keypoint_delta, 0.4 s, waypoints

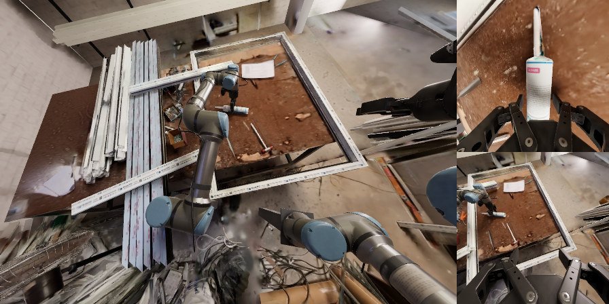R 401 337 240, 7 87 48, 99 -1 -12, 87. L -26 880 726, -5 95 -31, 17 31 93, 68. Camera 904, -7 93 36, 100 8 0

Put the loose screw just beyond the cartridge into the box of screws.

L500454510501501504499499496
